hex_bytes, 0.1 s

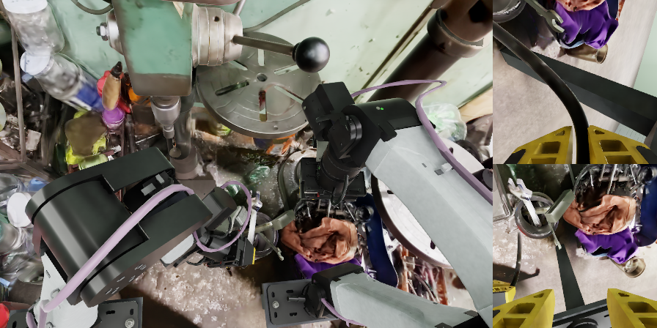R 242 499 193, 22 97 4, 97 -22 -4, 37. L 129 670 88, 78 60 -20, 61 -79 1, 9. Camera 1013, 17 89 43, 98 -19 0

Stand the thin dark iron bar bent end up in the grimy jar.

81380780B7EF8078069A07F981F81A7F38057EDFFF
